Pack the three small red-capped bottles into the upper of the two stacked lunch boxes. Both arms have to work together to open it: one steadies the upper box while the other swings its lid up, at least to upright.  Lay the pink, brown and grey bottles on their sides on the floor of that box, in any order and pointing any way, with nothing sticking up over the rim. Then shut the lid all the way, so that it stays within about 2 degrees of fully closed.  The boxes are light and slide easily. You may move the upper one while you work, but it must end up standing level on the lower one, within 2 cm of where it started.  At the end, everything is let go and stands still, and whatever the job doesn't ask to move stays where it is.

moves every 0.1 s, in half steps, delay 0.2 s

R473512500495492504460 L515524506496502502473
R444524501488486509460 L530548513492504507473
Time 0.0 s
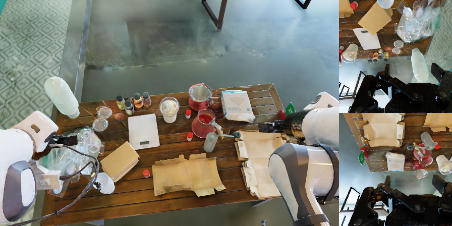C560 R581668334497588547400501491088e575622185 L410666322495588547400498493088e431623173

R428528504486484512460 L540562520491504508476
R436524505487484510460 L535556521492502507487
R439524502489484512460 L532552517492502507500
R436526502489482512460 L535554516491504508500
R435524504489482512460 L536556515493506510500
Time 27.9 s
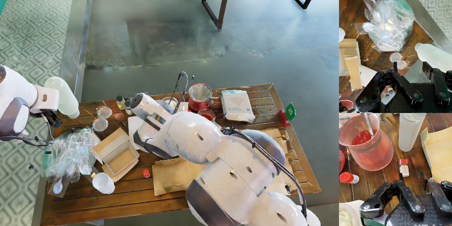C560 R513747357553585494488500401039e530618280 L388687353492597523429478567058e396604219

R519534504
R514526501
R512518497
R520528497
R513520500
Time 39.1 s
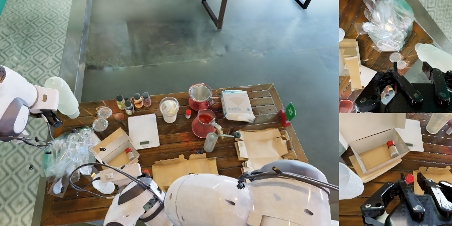C560 R463735313500576565597485517032e544602256 L388687353492597523429478567058e396604219

R518530479508508513500
R508518486504504508500
R501510496504502505500
R504514495502502507500
R507518490502504507500
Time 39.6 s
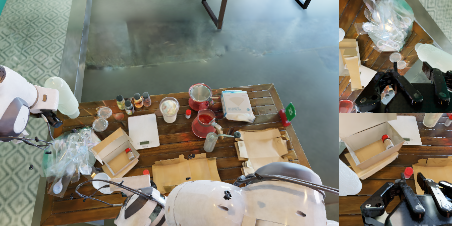C560 R466740309497572569599493511032e542602255 L388687353492597523429478567058e396604219

R504514491502502507500
R502510494504502505500
R505514494504502505500
R503514492504502505500
R502510494
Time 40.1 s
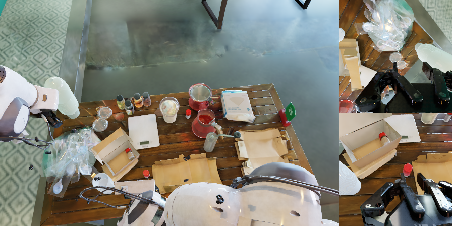C560 R468743308496571570600498508032e541603255 L388687353492597523429478567058e396604219

R501504498
hold
hold
hold
hold
R499520514500500500517
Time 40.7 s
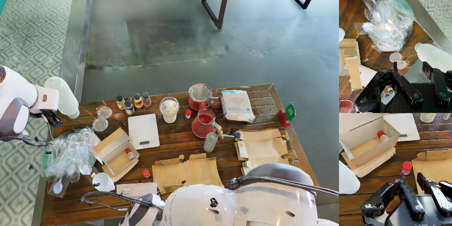C560 R469744307495570571600500507032e540604255 L388687353492597523429478567058e396604219

R502536531500502500517
R501530526500500500515
R495522521499500502505
R495516516
R499524524
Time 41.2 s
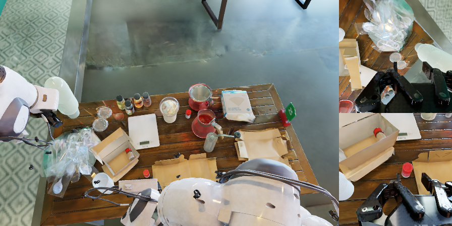C560 R469750311496570572600500507050e535607258 L388687353492597523429478567058e396604219

R498518516
R497508510
R498508509
R499512512
R498514513
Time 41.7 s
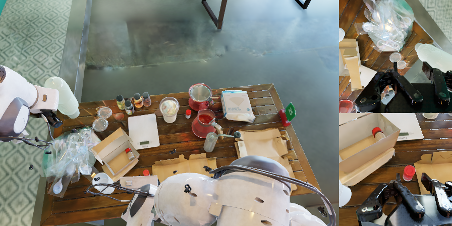C560 R469753315495570572600500506049e532609260 L388687353492597523429478567058e396604219

R497510510
R497510510
R498510509
R498506506
hold
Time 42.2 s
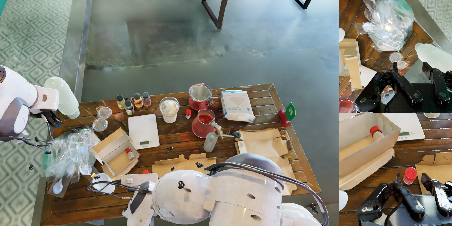C560 R469756318495570572600500506049e530611262 L388687353492597523429478567058e396604219

hold
hold
hold
R500500500500498500460
R500500500500498500460
R503500500500500500460
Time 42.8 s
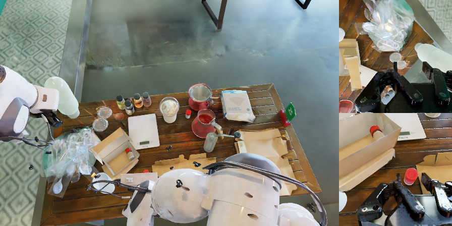C560 R468757319495570571600500507048e529611262 L388687353492597523429478567058e396604219

R500500500500500500463
R501500498500500500473
R500500500500500500475
R502474474500500500475
R504450451500500500475
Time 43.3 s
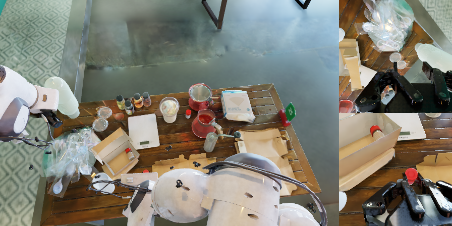C560 R469757319495570571600500507025e530610262 L388687353492597523429478567058e396604219

R504432441498506506490
R504438451496512512490
R497458478493516520490
R490468493490520527490
R488478506489522529490
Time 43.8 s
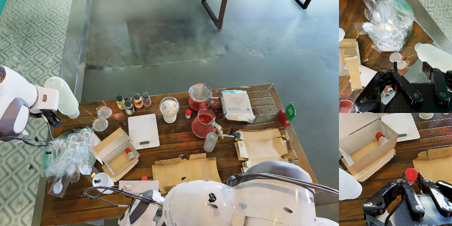C560 R468744308494571570600508501025e540604256 L388687353492597523429478567058e396604219

R489480512487522528490
R488482509487522528490
R487482508487522528490
R488482509488522526490
R487484508487522525490
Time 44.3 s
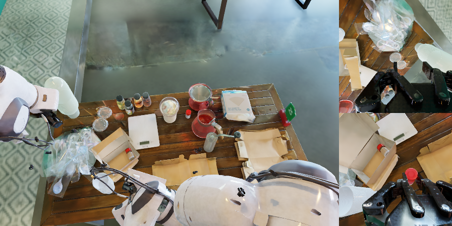C560 R465738309488576564592533478025e547601255 L388687353492597523429478567058e396604219

R486486509487522525490
R486486512485524526490
R487488510485524526490
R487488510485524524490
R486488509485524524490
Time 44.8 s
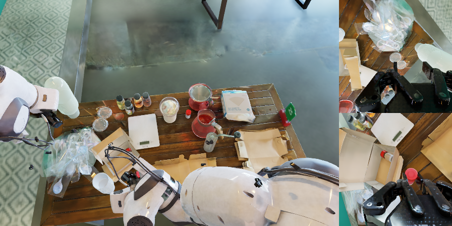C560 R462734311482580557574549454025e550600256 L388687353492597523429478567058e396604219

R486488509485524524490
R487488510483524522490
R487490510483524522490
R486490509483524522490
R487492508485526521490
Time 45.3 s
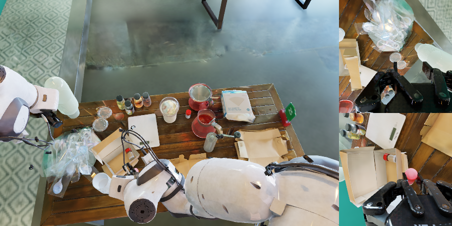C560 R458731313476584550548554431025e552600258 L388687353492597523429478567058e396604219

R486494509483526520490
R483494510482526521490
R484498511480526520490
R486498512481524518490
R486500509481526518490
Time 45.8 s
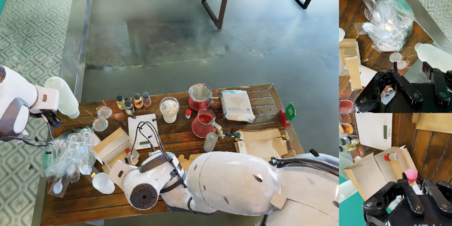C560 R454728316471586543518549414025e552600259 L388687353492597523429478567058e396604219

R486500509478526519490
R486500512480526517490
R484500511480524517490
R485502506480526517490
R484502508478526516490
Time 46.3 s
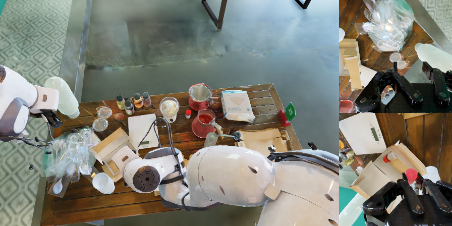C560 R451727318465587535488532406025e550601262 L388687353492597523429478567058e396604219

R486504509478526516490
R484502508478526516490
R487506508478524513490
R487504508478524513490
R485504506478524513490
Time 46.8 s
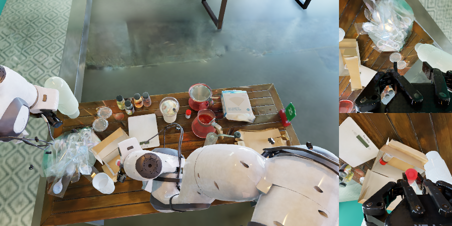C560 R447727321460587527460510409025e549602264 L388687353492597523429478567058e396604219

R485506506479522512490
R488506506484514508490
R488504506484514508490
R488504506483520510490
R488504506486516509490
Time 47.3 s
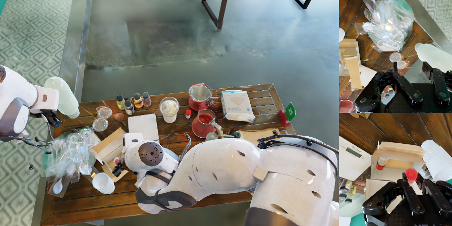C560 R445728322455587520443489419025e549603270 L388687353492597523429478567058e396604219

R493502502495506504490
hold
hold
hold
hold
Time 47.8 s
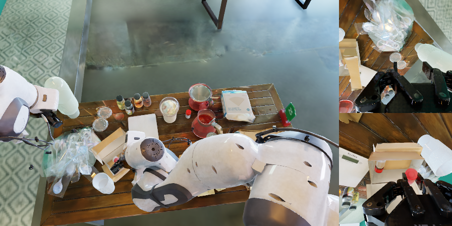C560 R443729323453587517437481425025e549605273 L388687353492597523429478567058e396604219

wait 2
R489522504
R477544508497502500490
R470554507
R474544511
R484528508
R489514502
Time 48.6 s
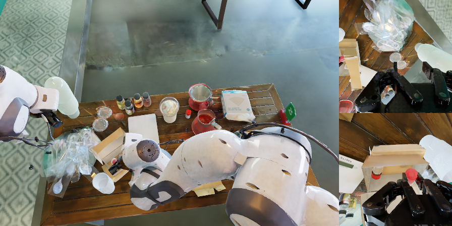C560 R440737325454587516436480426025e543609277 L388687353492597523429478567058e396604219

R490514503
R494516505
R489520504
R489518502
R490512503
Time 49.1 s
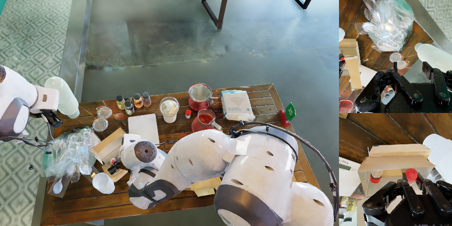C560 R437742326454587516436480426025e539612279 L388687353492597523429478567058e396604219

R493512502
R492514501
R493512502
R494506501
hold
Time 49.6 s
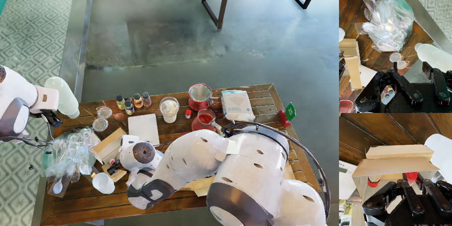C560 R436745326454587516436480426025e536614281 L388687353492597523429478567058e396604219

hold
hold
R500500500502500501514
R500500500502500501508
R501500498500500500508
hold
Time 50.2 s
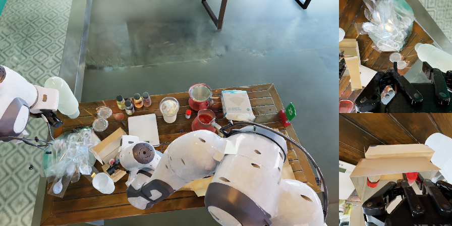C560 R435745326453587517436480426028e536615281 L388687353492597523429478567058e396604219

hold
hold
hold
R518464493
R534430488
R554416488498502499500
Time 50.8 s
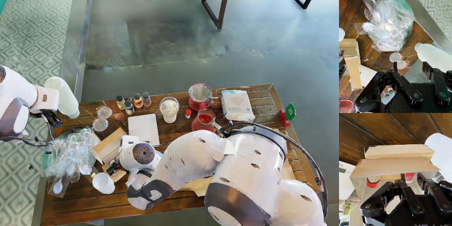C560 R435744326453587517436480426032e537614280 L388687353492597523429478567058e396604219

R556430489495504496500
R558462499490510497500
R561480505487514498500
R564490508485516496500
R564490508485516496500
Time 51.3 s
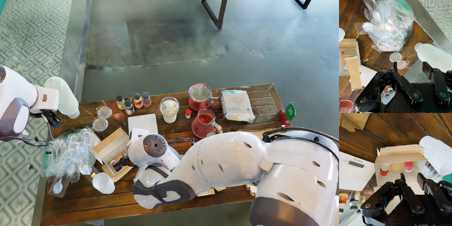C560 R449728325456588515431477431032e553603272 L388687353492597523429478567058e396604219

R564488510485518496500
R563492512485518496500
R562494516484518495500
R559492521484520495500
R558492526485520494500
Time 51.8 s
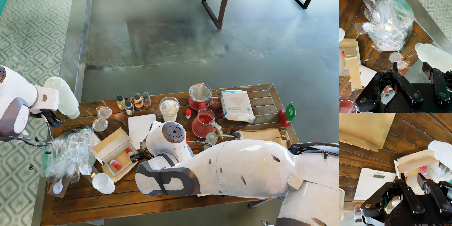C560 R466727328461592510420471448032e559599263 L388687353492597523429478567058e396604219

R558496526485520494500
R557498530483522492500
R558496533483524492500
R555496536486522492500
R554496538486522492500
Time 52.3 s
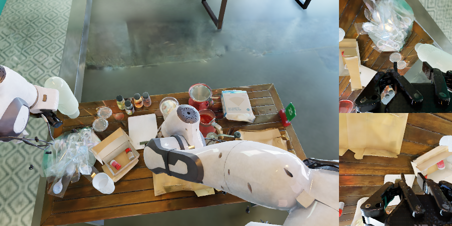C560 R482726335468595503409470470032e559598257 L388687353492597523429478567058e396604219

R550498540484524491500
R548500543484524491500
R546502549486522489500
R543502549486522489500
R538500553486524489500
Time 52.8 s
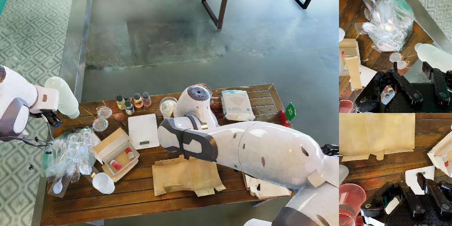C560 R496726345475597496403475495032e563598263 L388687353492597523429478567058e396604219

R538502556487524490500
R534502558488524489500
R530504560488524489500
R526504562487522488500
R526506562487522488500
